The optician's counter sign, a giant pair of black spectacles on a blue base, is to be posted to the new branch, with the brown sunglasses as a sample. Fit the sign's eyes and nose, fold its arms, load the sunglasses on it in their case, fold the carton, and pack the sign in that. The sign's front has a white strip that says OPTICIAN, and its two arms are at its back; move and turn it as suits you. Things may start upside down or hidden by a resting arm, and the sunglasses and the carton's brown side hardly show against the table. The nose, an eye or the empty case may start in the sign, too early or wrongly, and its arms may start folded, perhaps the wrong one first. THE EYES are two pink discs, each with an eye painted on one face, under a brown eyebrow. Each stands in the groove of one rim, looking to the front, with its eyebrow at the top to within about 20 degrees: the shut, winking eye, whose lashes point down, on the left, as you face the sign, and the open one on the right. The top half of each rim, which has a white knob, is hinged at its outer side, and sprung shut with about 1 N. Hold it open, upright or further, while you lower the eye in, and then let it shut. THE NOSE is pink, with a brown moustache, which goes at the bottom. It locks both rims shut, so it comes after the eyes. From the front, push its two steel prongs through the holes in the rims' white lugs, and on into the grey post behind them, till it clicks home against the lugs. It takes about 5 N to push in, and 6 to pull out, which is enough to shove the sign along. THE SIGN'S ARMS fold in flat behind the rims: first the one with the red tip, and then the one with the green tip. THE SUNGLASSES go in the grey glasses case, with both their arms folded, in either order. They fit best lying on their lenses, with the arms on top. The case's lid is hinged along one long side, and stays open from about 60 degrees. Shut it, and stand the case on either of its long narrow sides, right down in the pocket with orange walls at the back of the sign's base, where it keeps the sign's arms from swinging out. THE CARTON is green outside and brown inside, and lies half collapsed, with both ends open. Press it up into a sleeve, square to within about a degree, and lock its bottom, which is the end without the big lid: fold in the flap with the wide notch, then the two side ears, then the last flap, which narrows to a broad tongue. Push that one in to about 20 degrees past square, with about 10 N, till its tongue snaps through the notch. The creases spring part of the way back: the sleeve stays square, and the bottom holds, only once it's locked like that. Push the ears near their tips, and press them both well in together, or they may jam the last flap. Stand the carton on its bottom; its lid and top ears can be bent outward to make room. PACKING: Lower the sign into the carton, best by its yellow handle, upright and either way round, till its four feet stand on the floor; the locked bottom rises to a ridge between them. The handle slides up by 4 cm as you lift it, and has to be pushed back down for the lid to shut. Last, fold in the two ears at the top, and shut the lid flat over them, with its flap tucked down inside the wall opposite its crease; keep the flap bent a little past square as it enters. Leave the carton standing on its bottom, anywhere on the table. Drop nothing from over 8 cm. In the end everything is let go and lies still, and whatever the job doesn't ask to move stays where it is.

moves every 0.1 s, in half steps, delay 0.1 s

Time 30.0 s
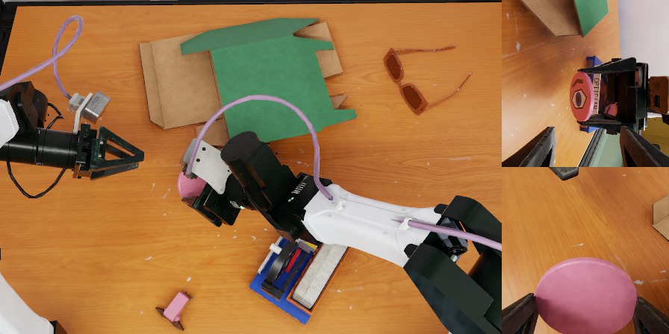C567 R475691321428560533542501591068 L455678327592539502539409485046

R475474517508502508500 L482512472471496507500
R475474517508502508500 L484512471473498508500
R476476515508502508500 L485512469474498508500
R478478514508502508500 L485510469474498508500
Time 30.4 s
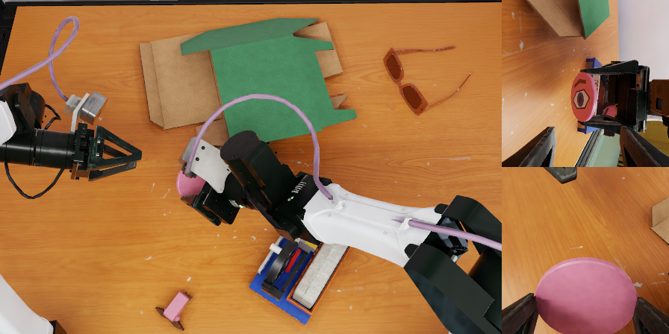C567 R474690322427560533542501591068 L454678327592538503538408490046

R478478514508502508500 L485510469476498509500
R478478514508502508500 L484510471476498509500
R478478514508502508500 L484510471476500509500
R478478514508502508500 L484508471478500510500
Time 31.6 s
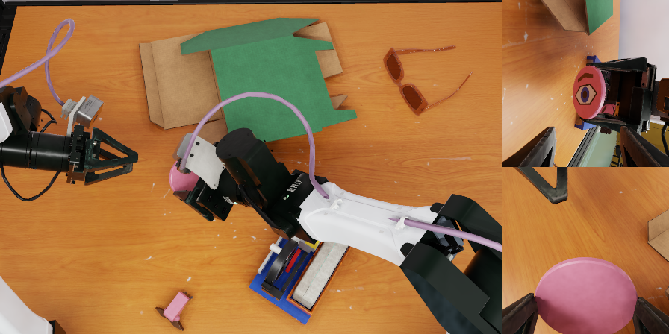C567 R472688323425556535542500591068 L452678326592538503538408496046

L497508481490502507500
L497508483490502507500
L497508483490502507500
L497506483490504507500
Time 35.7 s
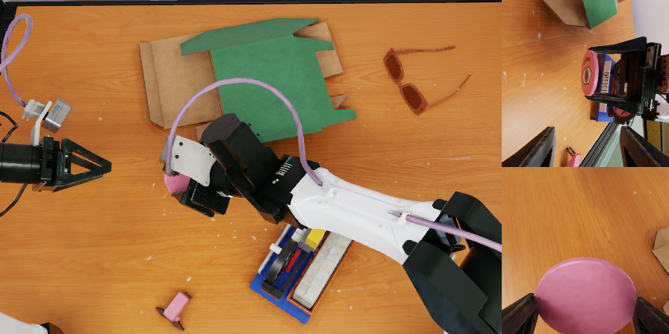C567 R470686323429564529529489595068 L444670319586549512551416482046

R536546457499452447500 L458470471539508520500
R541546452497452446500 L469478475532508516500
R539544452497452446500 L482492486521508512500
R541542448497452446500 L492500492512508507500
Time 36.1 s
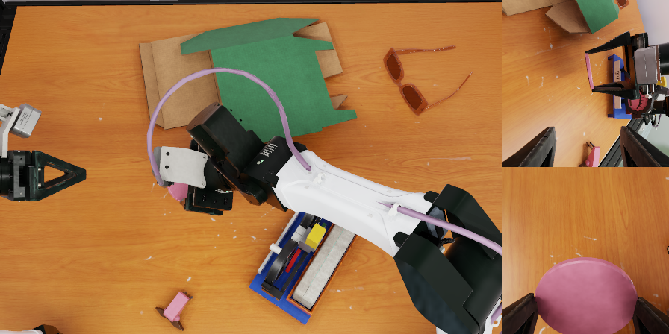C567 R472689321439577519507482598068 L437663315580555524560427466046

R542542449498452445500 L498504499507508503500
R546542450498454445500 L499506502505506502500
R549540454499454443500 L499504502504504502500
R552538453499454443500 L498504504
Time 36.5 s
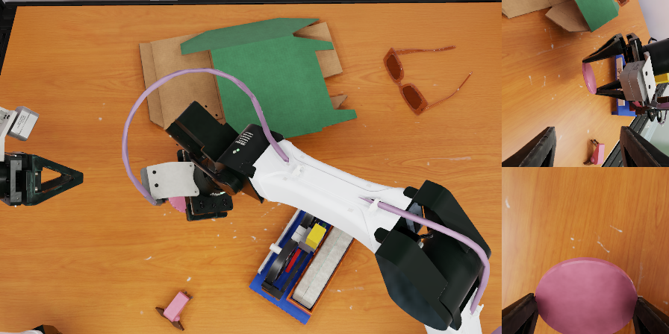C567 R472692317454589509480480596068 L436662314579556524561430462046

R553536454497454442500 L498506504
R556534453497454442500 L498504504
R558532453497456442500 L498504504
R561530455498456440500 L498504504
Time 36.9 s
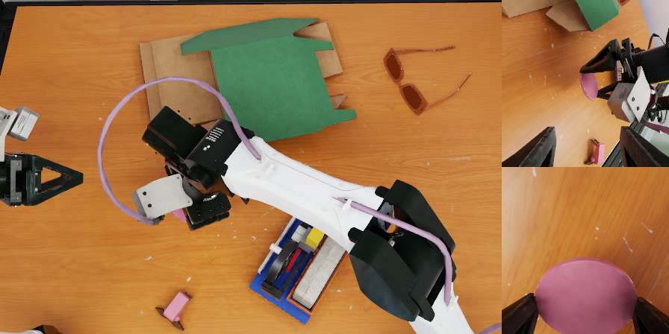C567 R473695313472596505458483589068 L436663314579556524561430462046

R559540461496464450500 L498504504
R556546468494472458500 L498504504
R553542473492482468500 L498504504
R546540479494488473500 L498504504
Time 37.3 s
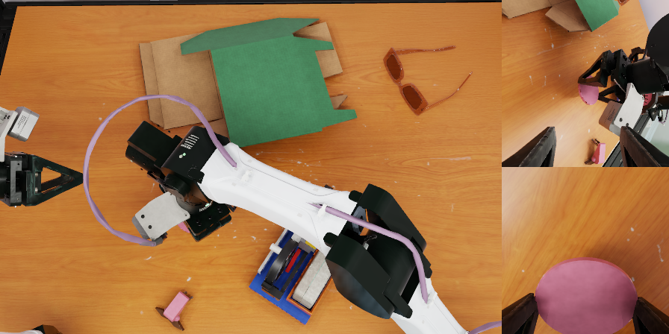C567 R475699310487599504442489581068 L436663314579556524561431461046

R542538479494490478500 L498504504
R538538478494492480500 L498504504
R537544475491492481500 L498504504
R537544477491492481500 L498504504
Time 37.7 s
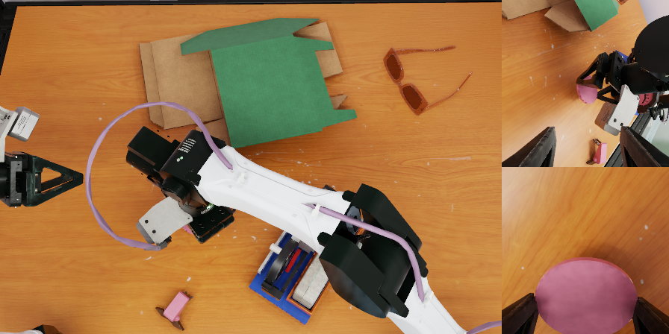C567 R476702310490599504439491579068 L436663314579556524561431460046

R536542479491492481500
R536540479492494483500
R536540479492496483500
R536534479491496485500
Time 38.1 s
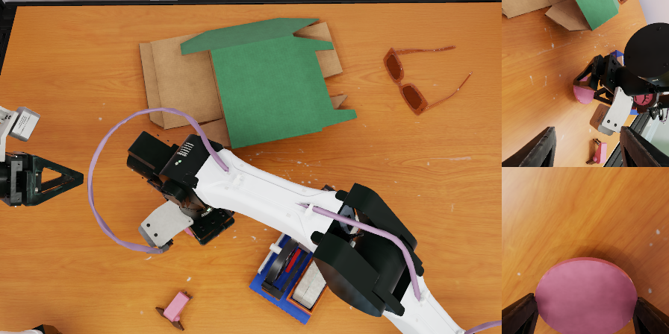C567 R477705310492600504438492578068 L436663314579556524560431460046

R533526480491496485500
R533524480491496485500
R534522478491496485500
R534522478491496485500
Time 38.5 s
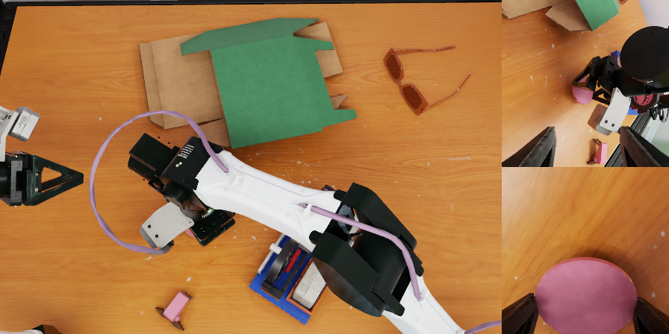C567 R477706310492600504438491578068 L436663314579556524561431460046

R534522478491496485500
R536522479492496483500
R537522477490496483500
R533520480491496485500
R530516481491498485500
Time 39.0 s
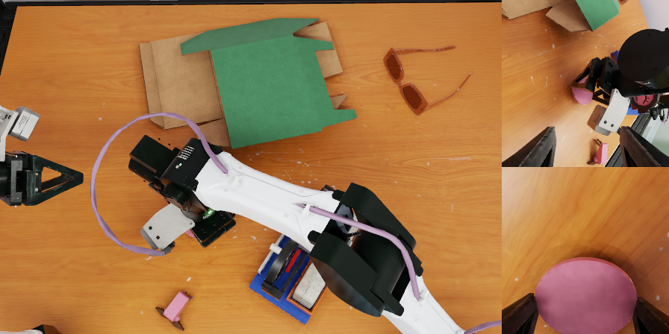C567 R477707310493600504437492578068 L436663314579556524561431460046

R530514481492498488500
R530514481492498488500
R530512481492498488500
R527508484492498488500
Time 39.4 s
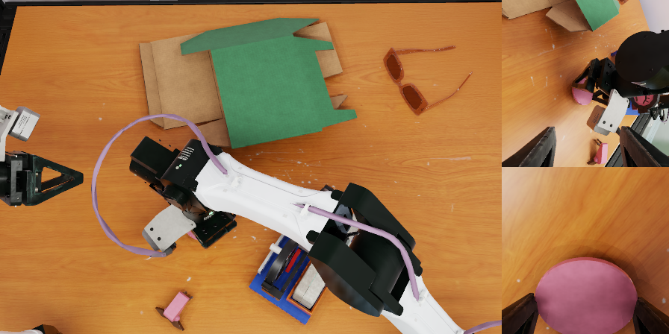C567 R478708309494600503437493578068 L436663314579556524561431460046

R524508485494498489500
R524506485494498489500
R524506485494498489500
R524508485494498489500
R526508485494498489500
R526508485493498490500
R526506485493498490500
R526508485493498490500
R526506485494498489500
R526508485494498489500
R526506485494498489500
R524506485493498490500
R524506485493498490500
R524506485493498490500
R526506485494498489500
R526506485494498489500
R524506486493498490500
R524506486493498490500
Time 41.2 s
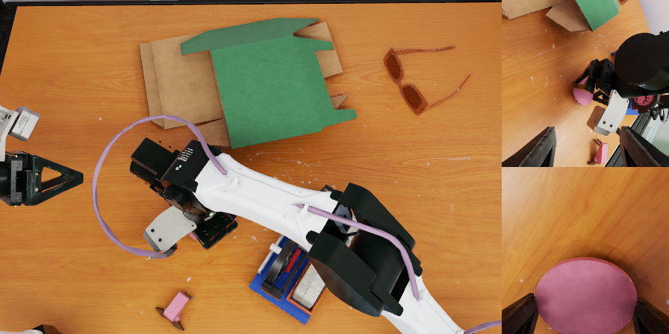C567 R478708309495600503437494577068 L436663314579556524561431460046

R521506487493500490500
R523506488493500490500
R523506488495500491500
R520506489495500491500
R520506489495500491500
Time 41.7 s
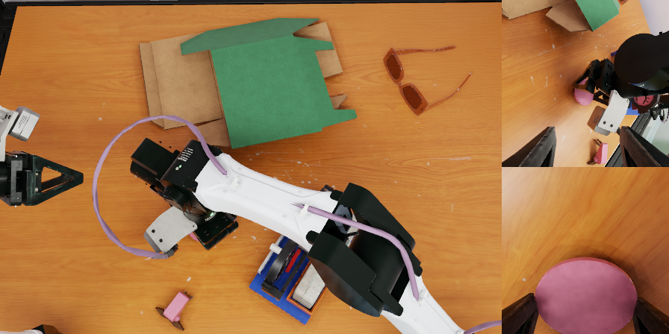C567 R479708309495600503437495577068 L436663314579556524561431460046

R520506489495500491500
R520506489495500491500
R520506489495500491526
R517506490494500493526
R514504493496500494519
R509504495
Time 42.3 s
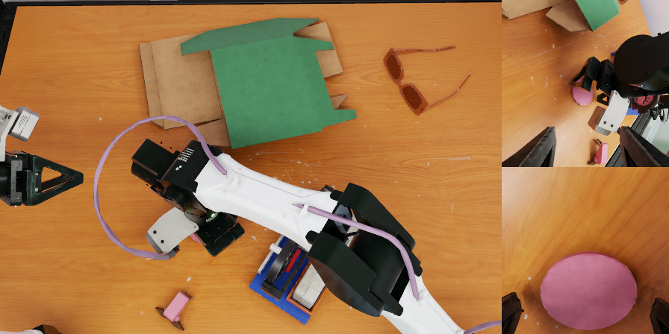C567 R480708308497600502437497577092 L436663314579556524561431460046

R508504497
R505504498
R505502498
R503502499
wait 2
R503478499
R503454499
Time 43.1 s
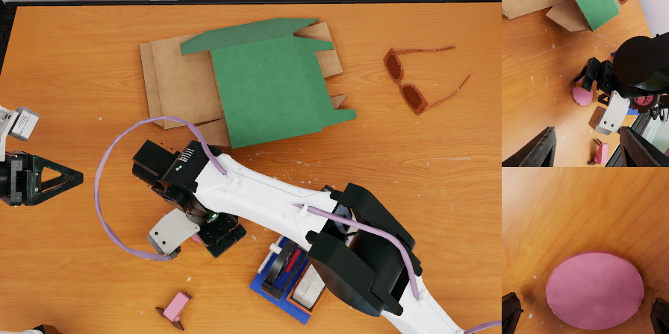C567 R480708308498600501436498577092 L436663314579556524561431460046

R504424495500504500500
R500398496500508504500
R501402494502510505500
R504410480502524505495
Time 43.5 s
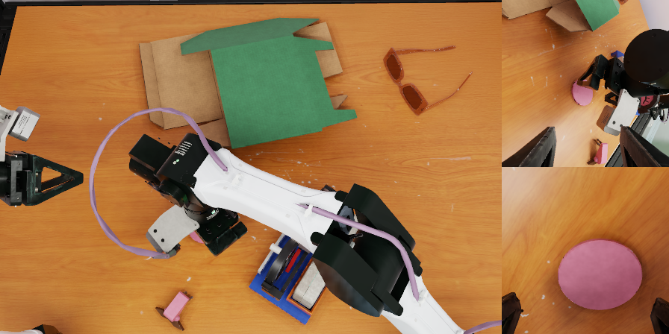C567 R481703307500600500437501578092 L436663314579556524561431460046

R507416468503538508495
R507418459504552511491
R509422456504558511494
R514430454504564511491
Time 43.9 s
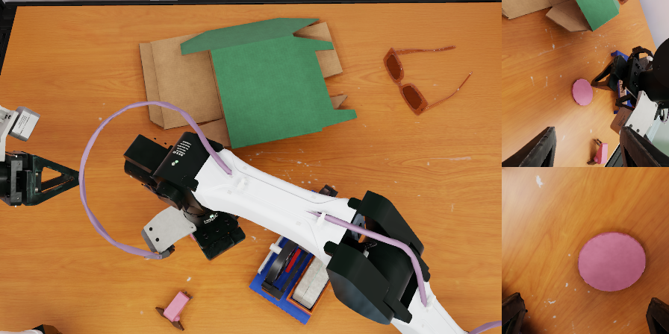C567 R482695302501600500448501586085 L436663314579556524561431460046

R513440456502566510495
R513444456502568510492
R510442457504568511495
R510442457504570511491 L518502495504508495500
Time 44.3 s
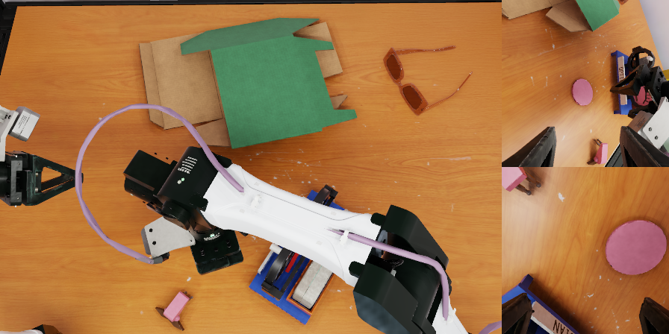C567 R485690295500600500473500596075 L436663314579556524561431460046

R511442455503570512494 L535506491506514492500
R512444459503568512492 L562512484510526487500
R514446463502566510495 L585518476513536480500
R510454474502554510500 L577516479513532480500
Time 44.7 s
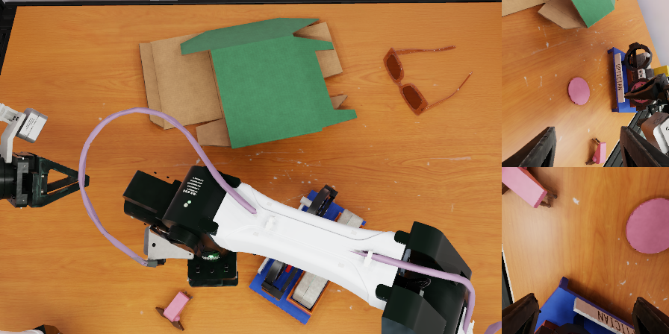C567 R487685288499600501501499600066 L440664313582554520557430456046

R510456474503552508494 L578514482517532477493
R513458471503552508495 L580516483518532475493
R511458474503546508500 L573514484517530477500
R513454471505548509495 L580514483518532475500
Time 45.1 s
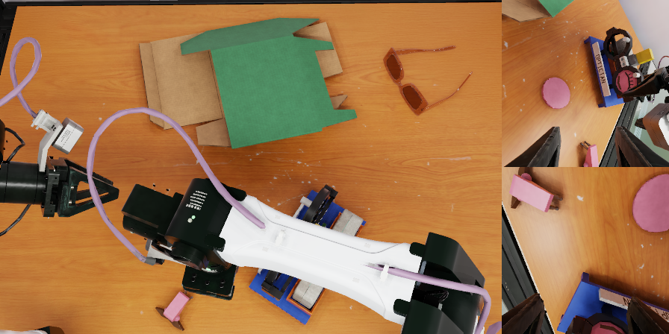C567 R488682283499600501523499597060 L451667309588547507543429444039

R513452471505552509495 L580514483518532473500
R513458475503546508500 L573514484517528477500
R514458473503548508494 L579516480516532474495
R518458475503552508495 L580514483518532473495
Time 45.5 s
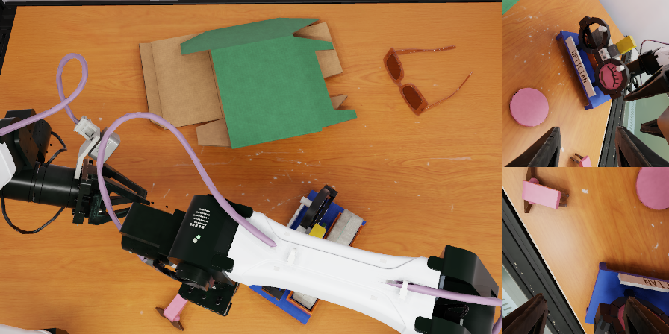C567 R489679278498600502541499591054 L462669306592540495527429435038

R516462479503546508500 L571512483515528476500
R520462480505548509494 L577514479516530474500
R524464485505550509495 L578512478517530472500
R524468491506546507500 L570512481513528475500
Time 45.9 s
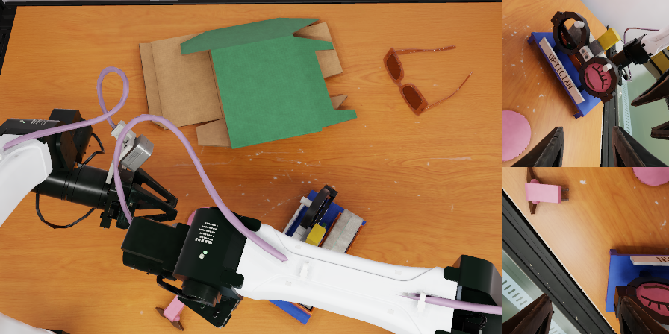C567 R491676274498600503558499581047 L473672304593533482510432428035

R528470497506548507495 L576514477514530473495
R530474502506550507495 L577512479515532472495
R530478507504544506500 L568506484516526474500
R533478510506546507494 L575506483517530472500
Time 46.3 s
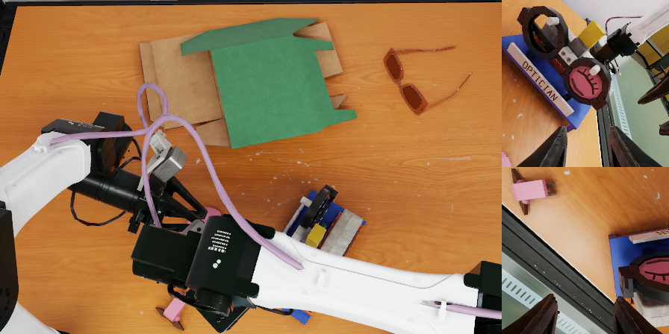C567 R494675273499600504573498568041 L484675299591526468492434425030

R535478515506550507495 L579502485520530470500
R532480516506546507500 L570498490519526471500
R536480518506550507495 L565500487516524474500
R540482522506556507495 L553498489513520475500
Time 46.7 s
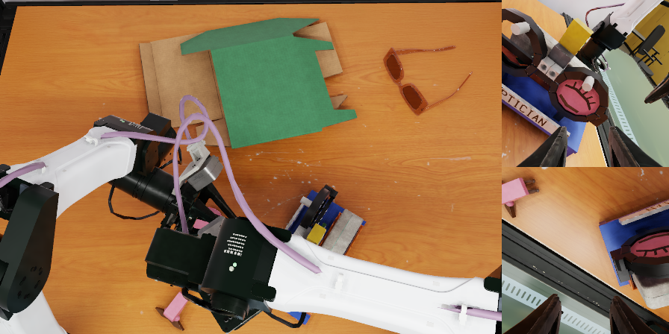C567 R498674272500600505584497554036 L495678296587521455475440424030

R549484524506562507491 L537494495512514479500
R550482524508566508494 L522494494505508485500
R550482524508568508491 L509492491500504489500
R548482526508568508495 L505488493500500491500
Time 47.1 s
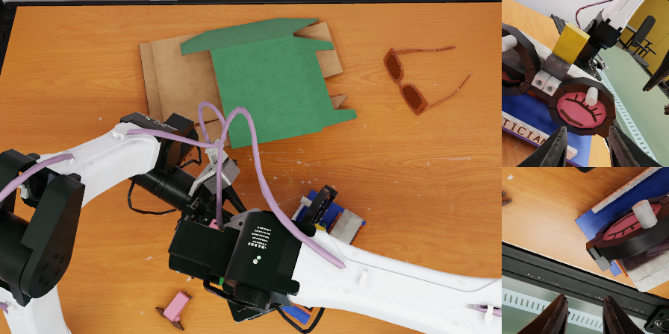C567 R505674274502600505595497532026 L499679296585518450466446423030

R548484526508568508492 L506490496499500493500
R550486524508568506495 L506490496497500492500
R551488523508568506491 L504490495497500492500
R551486523507568505494 L505490493496500494500
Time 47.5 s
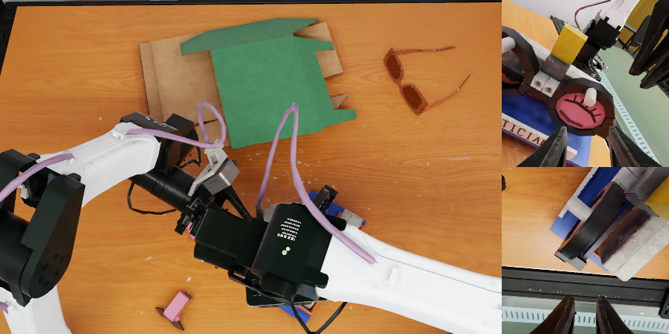C567 R511674276503600505600497507018 L499679296585518450466447423030

R551488523507568505493 L504492495496500494500
R549488522507564503500 L504492495496500494500
R538490517507550503500 L504492495496500494500
R535488515507544503500 L506492496496500494500
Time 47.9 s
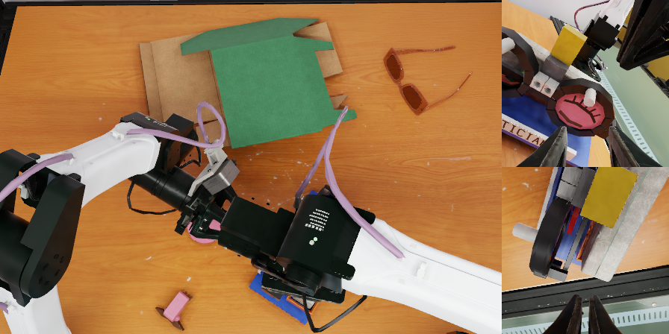C567 R518673278503600506597498475008 L499678296585517450465447423030

R533490515505540502500 L506492496498500495500
R533490515506538501500 L506492496498500495500
R534490513506536501500 L506492496498500495500
R528490510506528501500 L506492496498500495500
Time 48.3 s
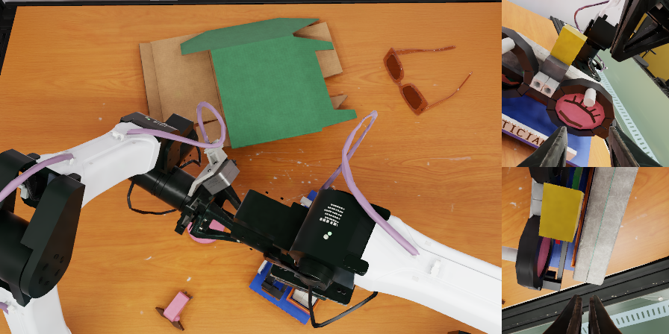C567 R521673279504600505592498460008 L499678296585517450465447423030

R528492510506526501495 L504492495496500494500
R527490512506528501495 L504492495498500495500
R527492512506526501500 L504492495498500495500
R523490512506520501500 L505494493
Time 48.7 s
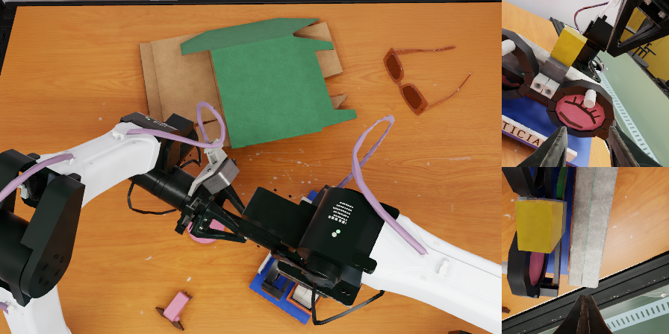C567 R524673280505600505587498451000 L499678296585517450465447423030

R517492510506514501500 L504494495
R514490508506510501500 L505494493
R514492508506510501500 L503494493
R514492508506508501500 L503494493
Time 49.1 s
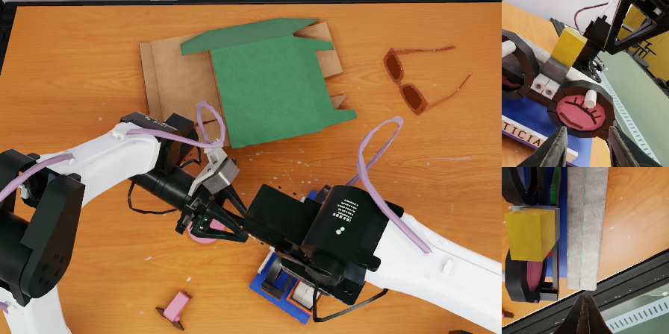C567 R525673280505600505585498447000 L500678297585517450465448422030

R514492508506508501500 L503494493
R512490507506508501500 L503494493
R512490507505508502500 L503494493
R512490507505508502500 L503494493
R512490507505506502500 L503494493
R512490507506506501500 L502494495
R512492507506506501500 L501496494
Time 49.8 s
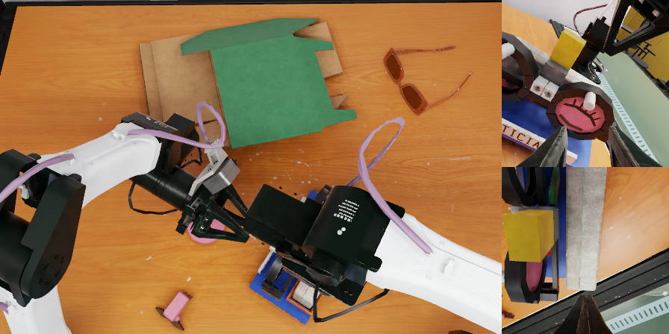C567 R525673280505600505585499447000 L500678296585516450464448423030

R512492507506506501500 L500498496
R512492507506506501500 L500500496
R512492507506506501500 L500500496
R512492507506506501500 L497500497
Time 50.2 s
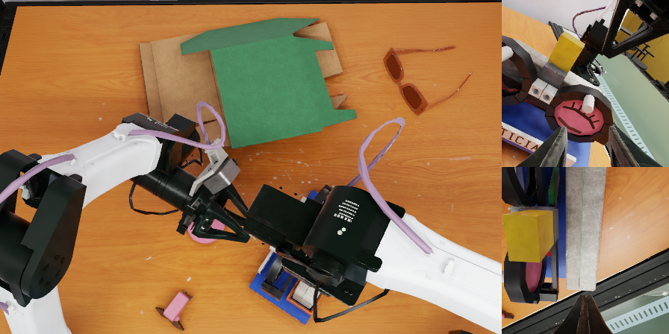C567 R525673280505600505585498447000 L500677296585515450464448423030

R510492507504506502500 L497500497
R507494505502506501500 L497500497
R505498504 L497500497
L497500497
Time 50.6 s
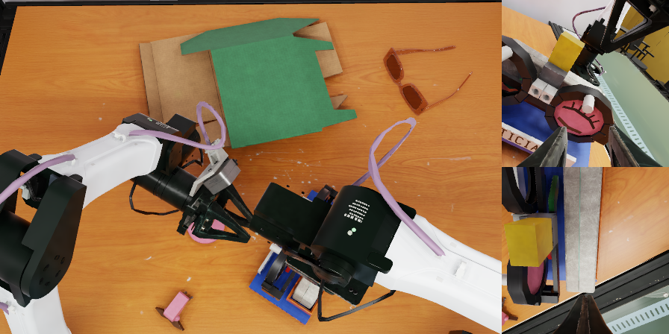C567 R526672281504600507583500445000 L500677296585515450464448423030

L497500497
hold
R498502505 L502500495
R494504508 L508502492
R489508515 L516502488
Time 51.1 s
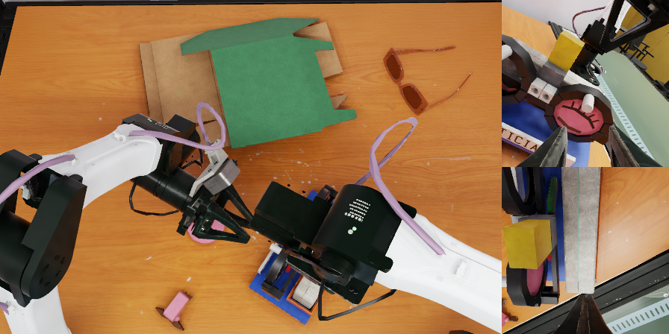C567 R527672281505600507583500444000 L500678296585515450464447423030

R482512521 L525498487
R476516524 L531492490
R473516527 L532490497506498496500
R472510525503496503500 L526492505504498495500
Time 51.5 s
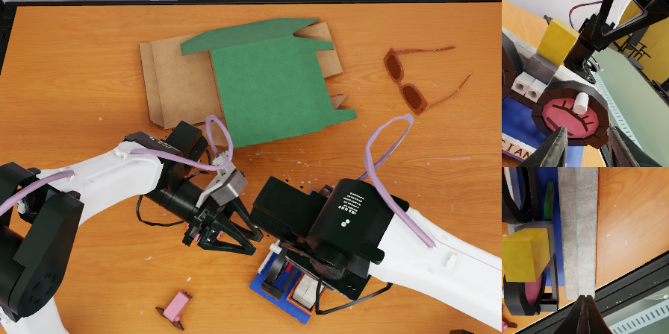C567 R527674282507600506582497442000 L503679291584515449464444425030

R470504524504494506500 L525494509504498495500
R470502524504494506500 L523494508504498495500
R469502526505494504500 L522494501504498495500
R470502524505494504500 L520490500506498496500
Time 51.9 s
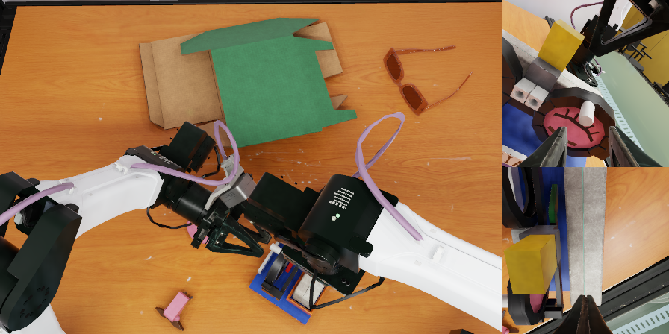C567 R526676284508600506581497442000 L506681291585515449465444425030

R470502524504494506500 L521486503509498495500
R472500525504494506500 L522486505509498495500
R472500523504494506500 L515490505508498497500
R474498519502494505500 L510490507508498497500
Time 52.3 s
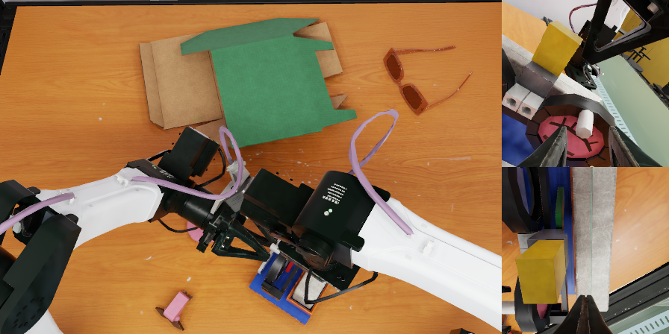C567 R525676285508600506581497442000 L508680290585514449464444426030

R476496515502494505500 L507490510508496497500
R478494514502494505500 L505490509508496497500
R479496513502494505500 L503492508508498497500
R480496511502494505500 L505490509510498498500
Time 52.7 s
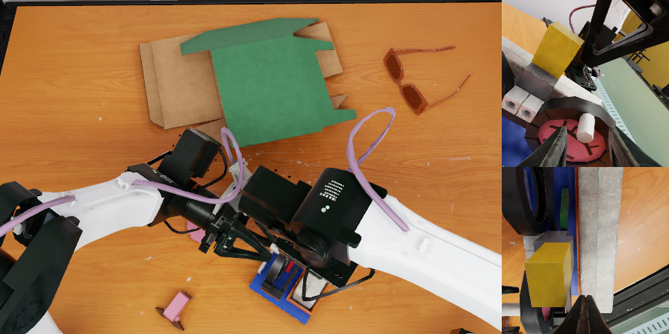C567 R524677286508600506582497442000 L508681289585513449464443426030

R480496511502494505500 L505490509510498498500
R480496511502494505500 L505490509510498498500
R480496511502494505500 L505490509510498498500
R480496511502494505500 L505490509510498498500
R480496511502494505500 L505490509510498498500
R481496509502494505500 L505490509510498498500
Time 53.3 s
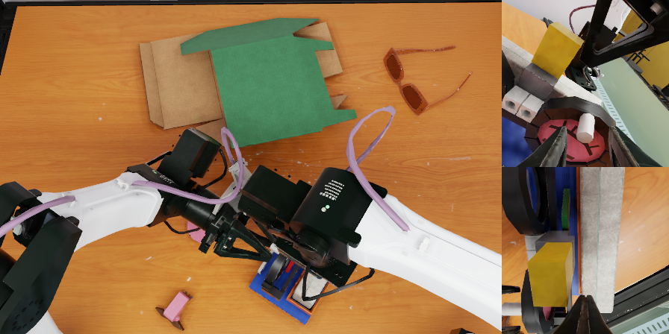C567 R524676286507600506582498443000 L508681289585513449464443426030

R486500507 L505492509508498497500
R492500503 L505494509507498499500
R496500500 L505496509507498499500
L504500506
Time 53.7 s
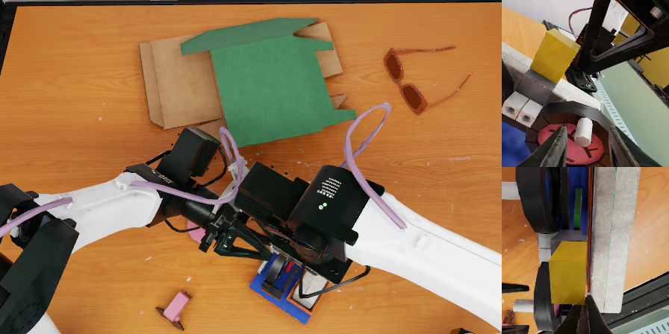C567 R522676288505600507583500445000 L509679290585513449464445425030

L504500506
L504500506
L504500506
L502500505
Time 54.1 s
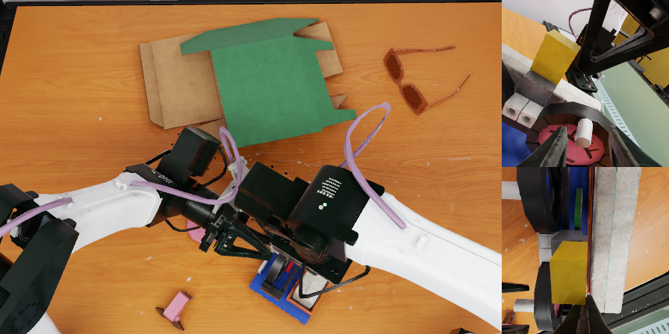C567 R522676288505600507583500445000 L509679290585513449463446424030

L502500505
L502500505
L502500505
L502502505
L502502505
L502502505
L502502505
L502502505
L502500505
L502500505
L503498503
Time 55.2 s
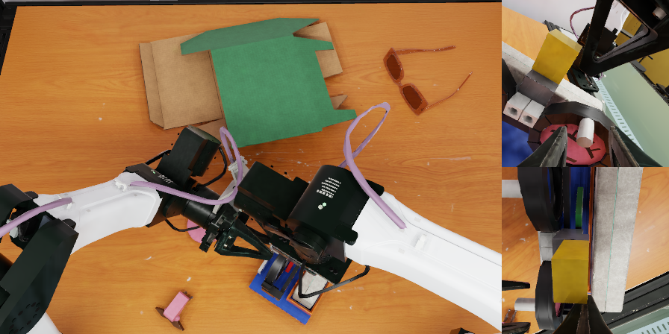C567 R522676288505600507583500445000 L509680290585514450464446424030

L503498503
L503498503
L501498503500500500495
L501498503500500500495
L501498503500500500494
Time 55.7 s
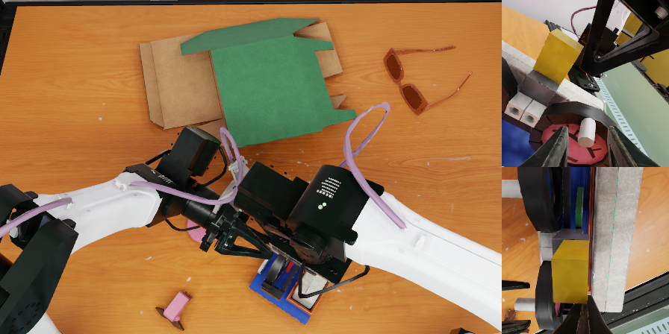C567 R522676288505600507583500445000 L509680290585514450464446424028

L501498503500500500494
L502498501500500500494
L502500501500500500494
L500500500499500502494
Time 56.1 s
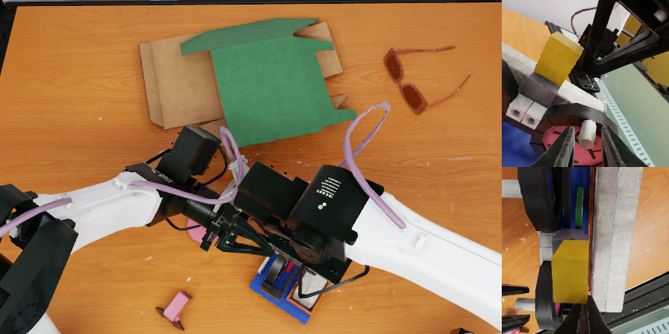C567 R522676288505600507583500445000 L509679290585514450464447423020

L500500500499500502494
L500500500499500502494
L500500500500500500495
L500500500500500500495
